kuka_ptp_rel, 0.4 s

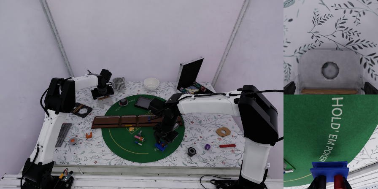R joints 55 109 78 -57 -15 95, 172 -85 58, -18 17 -97, -64 -77 -1, 33. L joints -17 141 116 -42 -20 -38, 559 298 24, 46 22 -86, 44 -90 1, 94. Camera -167 -1 655, 76 2 -65, 2 -100 0

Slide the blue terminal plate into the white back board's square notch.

R: GRIP(23.7)
L: PTP_REL {A1 0.51, A2 1.87, A3 1.14, A4 0.90, A5 0.20, A6 0.48}
L: GRIP(94.6)
